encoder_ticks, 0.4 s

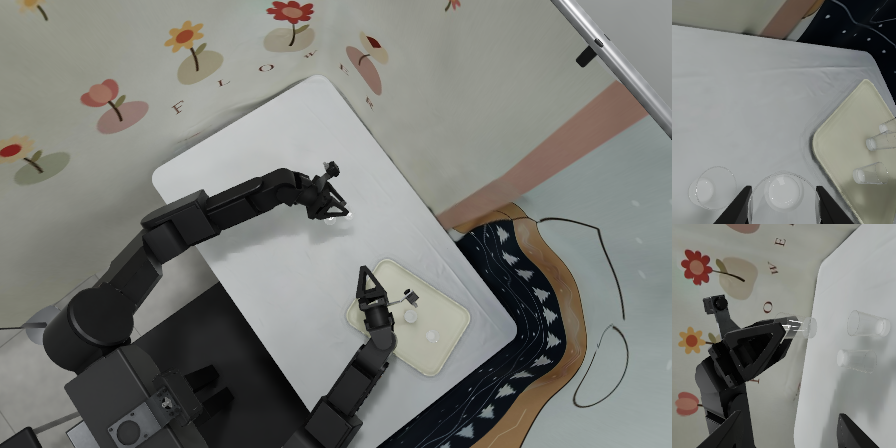R joints -25 10 22 -80 -98 -6 51, 507 -5 140, 36 93 -10, 12 -15 -98, 48. L joints 30 -25 -21 82 70 1 -56, 557 159 130, 54 -66 -52, -32 -73 60, 32. Camera 389 -47 1421, 10 14 -99, 81 -59 0
1766,2166,2293,1135,939,1975,2631,48,2392,1765,1813,2976,2840,2059,1416,32

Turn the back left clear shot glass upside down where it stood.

1785,2142,2259,1129,887,1941,2620,50,2261,1899,1948,3070,2955,2178,1541,27
